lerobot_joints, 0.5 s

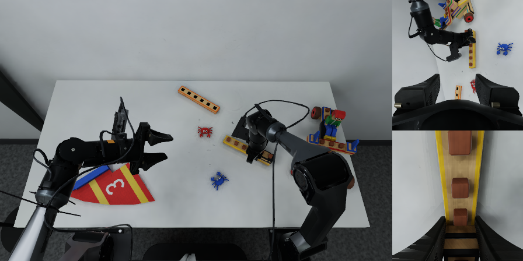R joints 20 112 -68 -10 59 -36, 308 -218 25, -11 -17 -98, 88 -47 -1, 31. L joints -6 62 -51 -62 64 -32, 230 92 282, 29 -81 -52, -58 28 -77, 53. Camera -4 14 884, 42 -1 -91, 1 -100 1
{"right_j1.pos": 20.2, "right_j2.pos": 111.6, "right_j3.pos": -67.8, "right_j4.pos": -10.4, "right_j5.pos": 59.2, "right_j6.pos": -36.1, "right_grip.pos": 31, "left_j1.pos": -5.6, "left_j2.pos": 61.7, "left_j3.pos": -50.7, "left_j4.pos": -62.1, "left_j5.pos": 63.7, "left_j6.pos": -31.9, "left_grip.pos": 53}

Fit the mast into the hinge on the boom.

{"right_j1.pos": 20.9, "right_j2.pos": 111.5, "right_j3.pos": -66.5, "right_j4.pos": -11.0, "right_j5.pos": 57.1, "right_j6.pos": -35.4, "right_grip.pos": 16, "left_j1.pos": -5.6, "left_j2.pos": 61.7, "left_j3.pos": -50.7, "left_j4.pos": -62.1, "left_j5.pos": 63.7, "left_j6.pos": -31.9, "left_grip.pos": 52}
